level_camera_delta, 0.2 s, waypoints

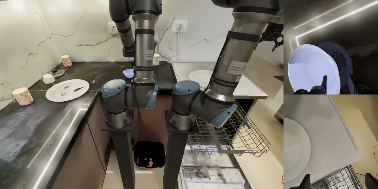R 743 295 867, 10 98 18, 88 0 -48, 88. L -65 548 1104, -45 88 15, 84 47 -28, 38. Camera 581, -1 58 82, 100 3 0

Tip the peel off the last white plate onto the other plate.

R500500500 L502457490497497497501
